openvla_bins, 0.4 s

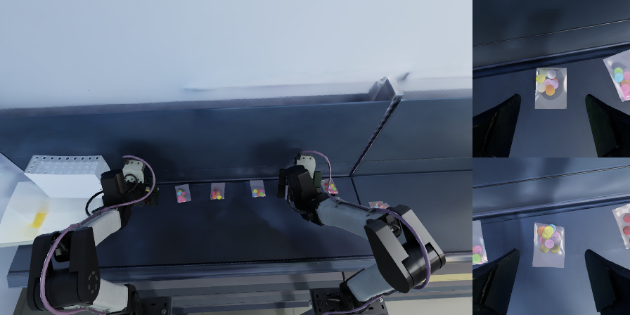R 209 105 961, 10 -30 95, 99 7 -8, 82. L -319 119 960, 11 -30 95, 99 9 -8, 81. Camera 914, -1 -57 -82

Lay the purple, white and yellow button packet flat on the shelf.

128 135 138 128 128 127 237 128 135 139 128 128 128 236
